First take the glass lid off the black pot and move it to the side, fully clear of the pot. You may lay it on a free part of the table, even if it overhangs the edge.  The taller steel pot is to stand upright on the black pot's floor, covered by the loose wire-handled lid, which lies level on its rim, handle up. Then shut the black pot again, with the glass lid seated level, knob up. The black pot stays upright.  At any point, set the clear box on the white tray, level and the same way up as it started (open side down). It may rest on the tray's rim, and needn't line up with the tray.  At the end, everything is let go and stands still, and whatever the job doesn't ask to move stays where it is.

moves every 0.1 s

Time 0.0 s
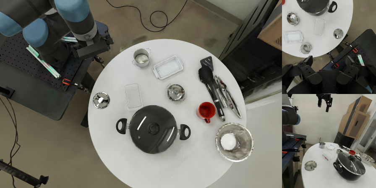C577 R455684331500600498408499461085

R505506493
R511512486
R521523474
R527530467
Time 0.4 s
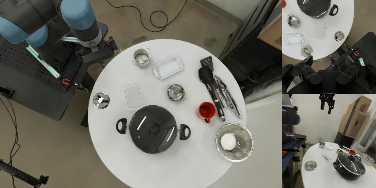C577 R460688325500600497408499461085

R534539458
R537543455
R539545452
R538545452
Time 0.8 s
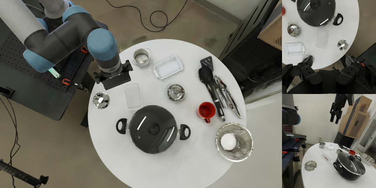C577 R472700311500600497408499461085

R538545452
R539545452502500500500
R539545452
R539545451
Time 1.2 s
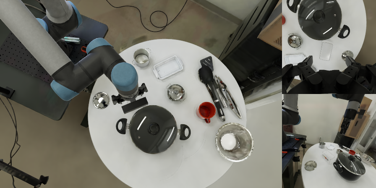C577 R487715294501600499408500461085

R538545451
R538545451
R537546453
R537547453
